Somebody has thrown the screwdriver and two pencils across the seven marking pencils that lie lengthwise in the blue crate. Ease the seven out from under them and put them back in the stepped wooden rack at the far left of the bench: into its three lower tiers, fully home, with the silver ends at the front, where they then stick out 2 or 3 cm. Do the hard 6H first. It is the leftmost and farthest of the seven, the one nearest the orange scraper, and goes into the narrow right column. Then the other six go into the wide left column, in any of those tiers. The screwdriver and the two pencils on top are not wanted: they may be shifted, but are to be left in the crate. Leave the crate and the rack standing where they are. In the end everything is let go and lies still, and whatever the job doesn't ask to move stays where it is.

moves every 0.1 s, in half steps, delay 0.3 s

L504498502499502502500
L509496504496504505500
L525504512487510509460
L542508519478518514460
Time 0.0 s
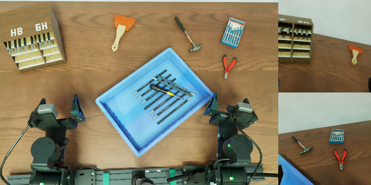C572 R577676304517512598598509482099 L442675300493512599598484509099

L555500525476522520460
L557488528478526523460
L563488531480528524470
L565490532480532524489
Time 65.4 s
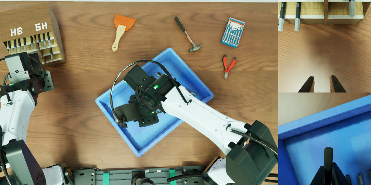C572 R500694289472595485470506595007 L420696323486586548597501525018

R467480573492564503494 L545486464504502502500
R467480573491564505494 L545486464
R467480573491564505494 L544486465502502501500
R469480574491564505494 L544486467504502502500
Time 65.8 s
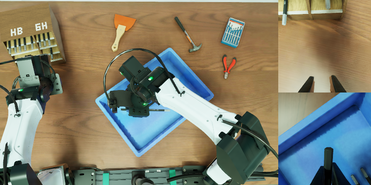C572 R495694297469594488496511599007 L428692320487585551598503521018

R469480574490564507494 L544488467
R469478574490564507494 L543488464504500502500
R469478574489564506494 L540488465504500502500
R468478575489562506494 L539478472508500502500
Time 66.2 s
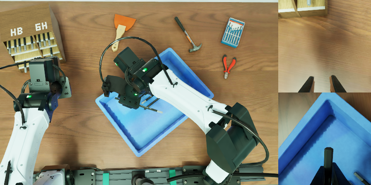C572 R489694305465593492523517596007 L437688317488584553598503518018

R470480576490562508494 L540472479511500501500
R472480575490562508493 L540472479509500500500
R472480575488564508494 L539474476509500500500
R470480574487564509494 L540470479511498501500
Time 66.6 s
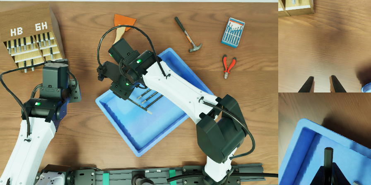C572 R484693313461592495547524585007 L446684313490582556599503514018

R472480575487564509494 L540464481513498500500
R473480573485562509494 L539464483512498497500
R474480576485562509494 L537460486515498496500
R476482572485562509494 L539460487515498496500
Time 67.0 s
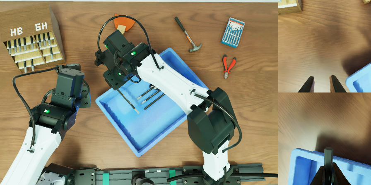C572 R478693321457590499566532568007 L455681309492581558599503510018

R478484571485562509494 L538460484515498496500
R485484561486554507494 L528484486509496500500
R491484553489544506494 L516504490504494502500
R499484541494534504494 L503510493501494503500
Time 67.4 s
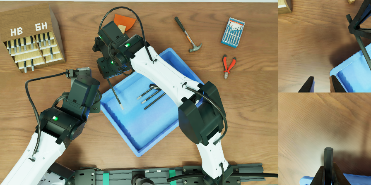C572 R472692330454589503580540546007 L463678306495579561600502506018

R496482542496532505494 L502520496
R493482543496532505494 L502524496502498501500
R493484545496532505494 L503528497
R495488540496530505494 L501534494
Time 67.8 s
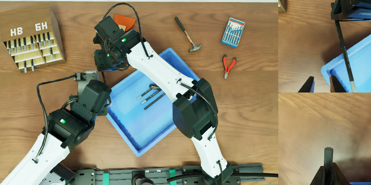C572 R469692334452588505585545528007 L468677304495578562600501506018

R499488537497526503494 L499532493
R501490536497524503494 L496526494
R501494536497522501494 L495518498501500503500
R503500532496522500494 L496516500
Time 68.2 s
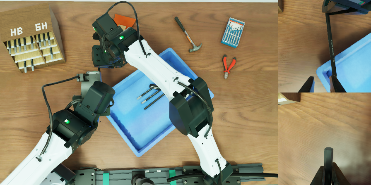C572 R467692337451587506586548518007 L470679305496578563600500506018

R504498530498518499494 L495516498
R507492527500516500494 L492518494
R508486526503512499494 L492516494
R508484526504512500494 L492516494
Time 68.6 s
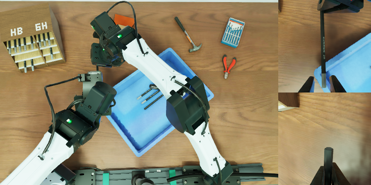C572 R465694339451587506587548510007 L470680306496577564600500506018

R508486526504510500494 L492516494
R508488526504510500494 L494512495
R508490521504508500494 L495504498
R507496514503506499494
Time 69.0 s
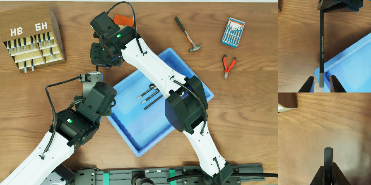C572 R465694339451587506587548508007 L470681305496577563600500506018

R502498505
hold
hold
hold
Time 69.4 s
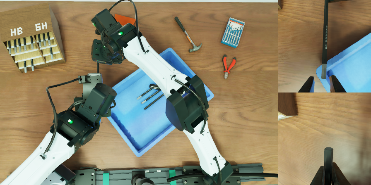C572 R466693342451587509587548505007 L470682305495578563600501507018

hold
L499510502498502499500
L497520501498504499500
L497528503
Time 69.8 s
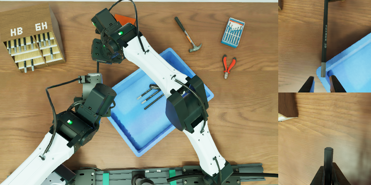C572 R466692342451587510587548505007 L470682305495577563600501506018

L496530505
L498522504
L502524501
L504526502
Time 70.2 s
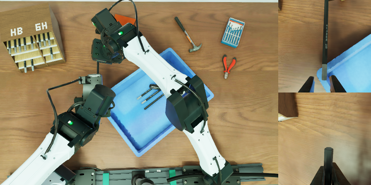C572 R466692342451587510587548505007 L469684306495576564600502505018

L504526502495500498500
L504526502
L504526502
L504528502
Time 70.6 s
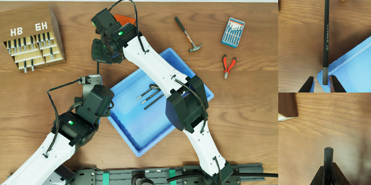C572 R466692342451587510587548505007 L469687307495576565600502505018

L503522499
L503516499
L503510499
L503510499
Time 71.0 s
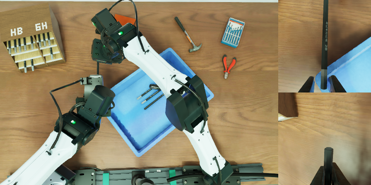C572 R466692342451587510587548505007 L469689307495576565600502505018

L503510499
L503510499
L503508499
L503504499
hold
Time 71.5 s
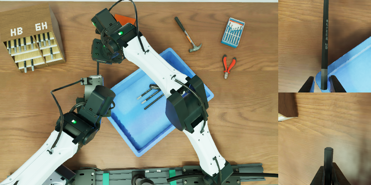C572 R466692342451587510587548505007 L469690307495577564600502505018

hold
hold
hold
L500500500503500499482
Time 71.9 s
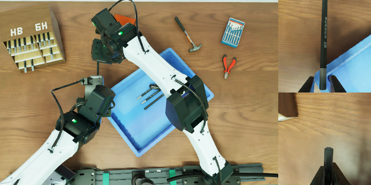C572 R466692342451587510587548505007 L469691307496577563600501504018

L500500500503500499483
L498500499500500500495
L498498499500500500495
L498498499500500500495
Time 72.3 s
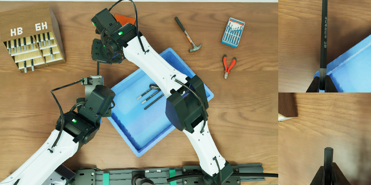C572 R466692342452587510588548505007 L469691307496577563600501505006

R500500500500500500514
R500500500500500500510
R500500500500500500507
hold
hold
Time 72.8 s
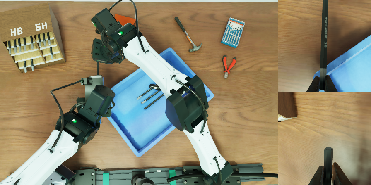C572 R466692342452587510588548505014 L469691307497577563600500505006

hold
R507478499504498502500
R512458499505496502500
R532442488504492500500 L500496500503500499495
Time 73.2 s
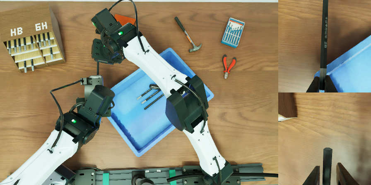C572 R466692342452587510588548505017 L469691307496577563600500505006

R547424484506490501500 L498492499
R555422481514480498500 L477496496502496501495
R561432477521470492500 L455506493500490504495
R557456476525460489500 L434520485495486506495
R550480472526454486500 L428526480493488506495
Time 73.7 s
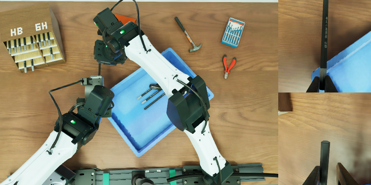C572 R470691340454589507589545506017 L470690307499577564600498504006

R547492469526450486500 L427528478491490505495
R546490471528448486500 L431528477490494502495
R546484472529446489500 L436528477491496500495
R545480474529444489500 L437528478491496500495
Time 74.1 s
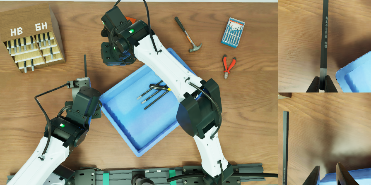C572 R477687336458590505588540525017 L458692304491578562599499514006

R545482474527444490500 L438528476491498500495
R545484474527444490500 L438530476492498498495
R546488472525444489500 L439530479494500499495
R546488472525442489500 L442528482495502498495
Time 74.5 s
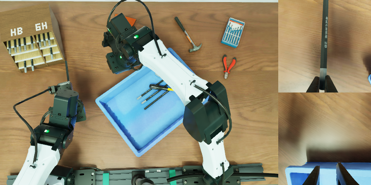C572 R483689331463593503581531550017 L445696301485580558597500524006

R544488472524442491500 L459522492495506498495
R545488470524442491500 L477520498495510498495
R545490468521442492500 L486504516500512500495
R545490468521442492500 L486494526502512501495
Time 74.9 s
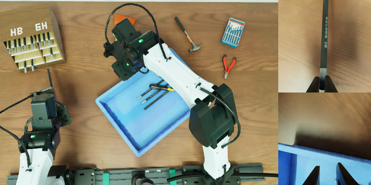C572 R489691327468595501566522572017 L431700297481582554594500533006

R546492471519442491500 L484490530502510501495
R545494470519440493500 L482484534504510500495
R545494468517440492500 L480476539508508502495
R546496466515440491500 L479476541508508502495
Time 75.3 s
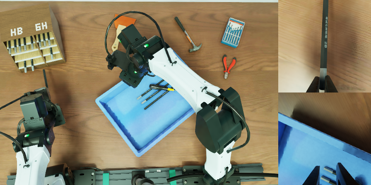C572 R494693322472596499544513589017 L427702297482583552595500532006

R547496464514440493500 L479476541508508502495
R547496464512440492500 L478480538505508502495
R547496464512440492500 L481486531504508502495
R545498464511440494500 L486492526504508500495
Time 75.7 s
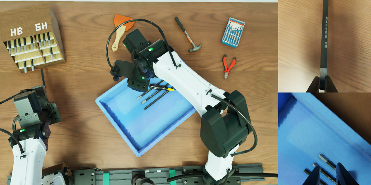C572 R500694318477597497518507598017 L424703299483584551595500532006

R545500464511440494500 L491488524504508500495
R548500463509440495500 L496484523506508501495
R546502462507440494500 L498480523508506502495
R545506464506440496500 L498480523508506502495
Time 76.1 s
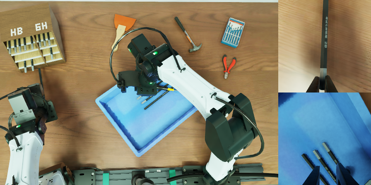C572 R505696314482598495491503600017 L421704300483585550595500531006

R536510468506450496500 L498480523507504503495
R531510475505458498500 L496480523507504503495
R525518479503466499500 L497484521505504502495
R523524478499472497500 L500490513
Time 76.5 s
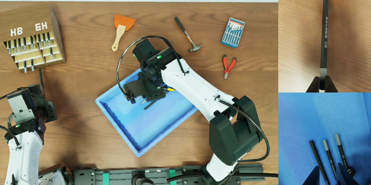C572 R511698310486599492464502593017 L421705301484585550595500530006

R520526481500474500500 L502496505
R519528482500476500500 L503498503
R519530482498478499500
R517530481498480499500
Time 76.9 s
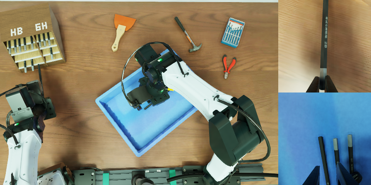C572 R513702307489599490449503586017 L420703303484584552596500529006

R516526483498484499500
R516528483496488498500
R516528485496490498500
R514530484496492498500
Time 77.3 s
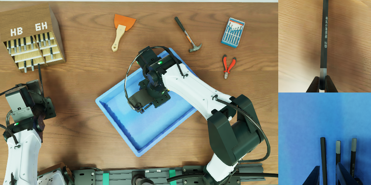C572 R514705307489599490441502581017 L420702303484583553596500529006

R511528490496494498500
R508526493498496499500
R508522493
R511518490
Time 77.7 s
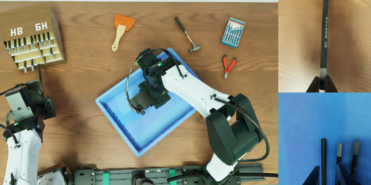C572 R514707307489599491438501579017 L420702303484584553596500529006

R513516486
R513516486
R513514486
R513516486
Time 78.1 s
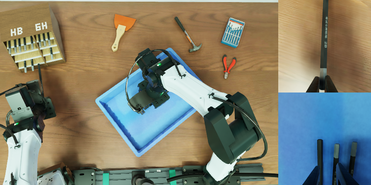C572 R513708308489599492438499578017 L420702303484583553596500529006

R511512490
R507506494
R503502497
hold
hold
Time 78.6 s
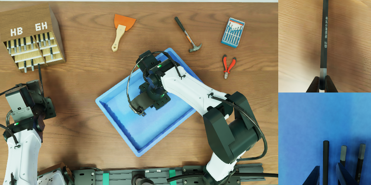C572 R515710306490599490437501578017 L420702303484583553596500529006

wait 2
R500506500 L496498509498498499495
R502516501 L493498521496494498495
R504528502 L491504524495494498495
R505538502498498499500 L491510520492494498495
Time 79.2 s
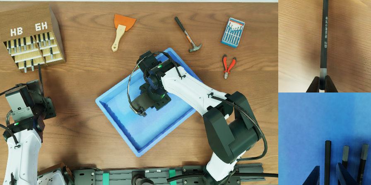C572 R515710306490599490437502578017 L420702303484584553596500529006

R506542501 L488510521492494498495
R506542496 L485504524494496499495
R508538493 L482502534499496502495
R509536489 L480506539
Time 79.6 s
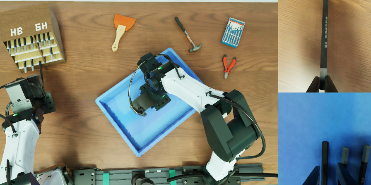C572 R515714307489599491437500578017 L420703308486586550596499529006

R507524490 L480512548503496503495
R507520490 L479514552503494503495
R507520490497500497483 L478516554503494503495
R507520490497500497483 L475516555501494503495
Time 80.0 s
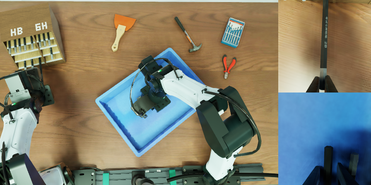C572 R516719307489599491436500577017 L418703315486585550596499528006

R506520492497500497494 L475516555501494503495
R504520491497500497493 L474514556
R504520491497500497493 L477514555
R506520492 L477514555
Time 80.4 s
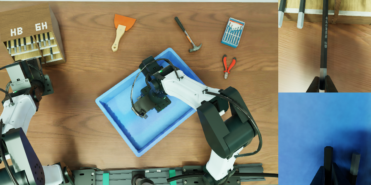C572 R516719307488599491436500577007 L415706325485584552596499529006

R494496504499500502494 L479512545
R480472515501500507493 L482510536
R481456518495500515494 L485508524
R478440523494498523493 L486508516
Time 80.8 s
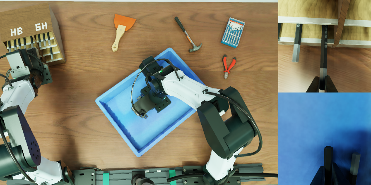C572 R516719307488599491436499577007 L412707336485584553596499529006

R482428520487498534494 L489508506497498501495
R482416516482496540494 L489508499
R466412502480496544494 L490506498497500501514
R450416488480494544494 L492504498497500501512
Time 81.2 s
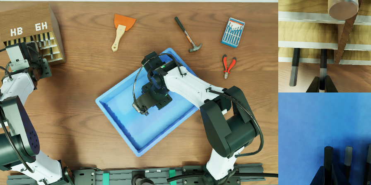C572 R516715308484598487437500578007 L410708341485583553596499529006

R435444464482496534494 L492506498497500501509
R427466449487498523494 L494508495
R438478454492500514494 L495510491
R437482445494502508494 L494506493
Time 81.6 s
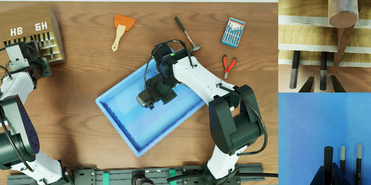C572 R515706306469591474437502578007 L410707342485583554596499529017

R436480449497506507493 L494504493
R429456454505506502493 L496504494
R426434464512508499494 L497502497
R447436482514510498493 L499502497
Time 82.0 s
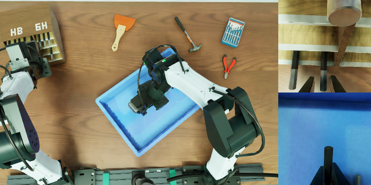C572 R507706299465589469435501576007 L410708342485583553596499528017

R461426500520512489494
R473416505526514481493
R473428516520524481493
R474446528514536484493
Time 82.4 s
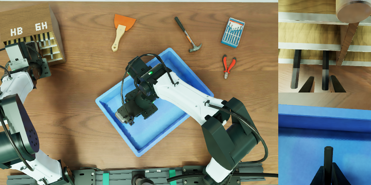C572 R498702292468590471434501576007 L410708341485584553596499529017

R475464541504550491493
R473474545497556497494
R468484545493558501494 L505500485
R467488544491558500494 L509498471
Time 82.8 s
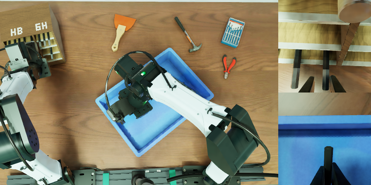C572 R495694294475595481442501582007 L409708341485584553596499529017

R468486547490560502494 L515488452
R467484549490560502494 L518470440
R469484549489562504494 L529450441
R466484550489560504494 L539446443505500504500
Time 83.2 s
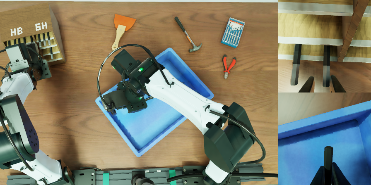C572 R491694299472595485464504593007 L410710339485585551596499529017

R467484549488560503494 L556454449503502503500
R466484550488560503494 L566460456503504503500
R468484551489560506494 L571464460504504502500
R468484551489560506494 L569466459504504502500
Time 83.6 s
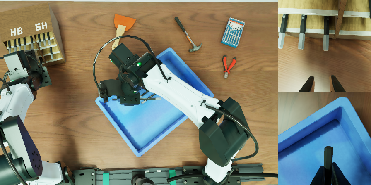C572 R487693305469594488491509599007 L414703330485584551596500529017

R469482549486560507494 L569466459504502502500
R466482550486560507494 L569466459504502502500
R468484551486560507494 L567468458505502502500
R468484551486560507494 L565468459505502502500
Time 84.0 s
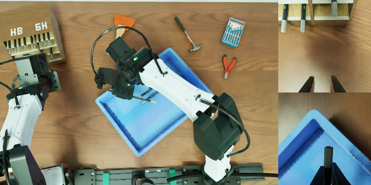C572 R484693312465593492518515597007 L425696324487584553597501523017

R468484551485560509494 L563470458505500502500
R470484552487560509494 L561470458506500501500
R470484552485558509494 L560462464509500500500
R470484550485558509494 L558456469512498499500
